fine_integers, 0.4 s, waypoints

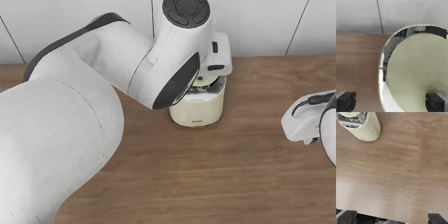R 331 -249 308, 1 0 -100, 3 -100 0, 78. L 572 -49 165, 26 -4 -97, -11 -99 1, 77. Camera 112 54 838, 49 -8 -87, -17 -99 0
33150,-24895,30837,31411,469,219,7800,57200,-4861,16514,30872,-1684,4047,7733

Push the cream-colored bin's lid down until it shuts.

33145,-24895,30830,31411,469,216,7800,57218,-4572,14545,30995,-1365,4228,7755
